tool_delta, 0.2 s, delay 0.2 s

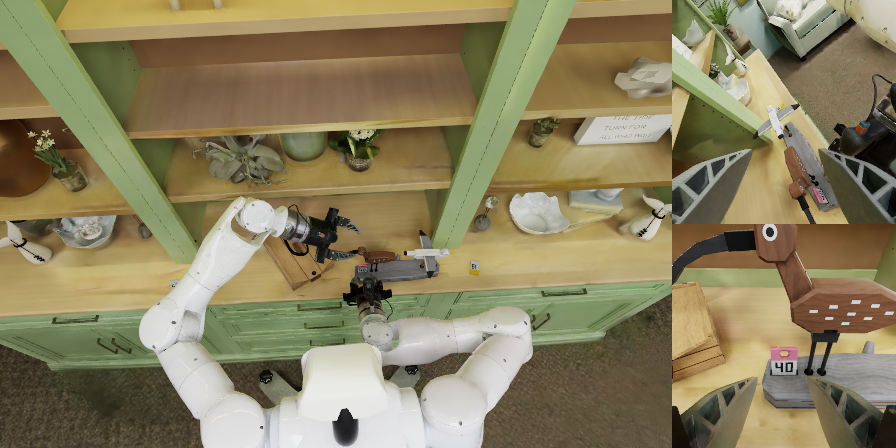R 63 1184 545, -6 50 86, 100 0 7, 45. L 26 942 543, 83 55 5, -29 51 -81, 56. Camera 1265, -2 84 54, 100 2 0

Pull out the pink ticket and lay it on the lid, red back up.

R499502519501500500492 L501499500500500500501
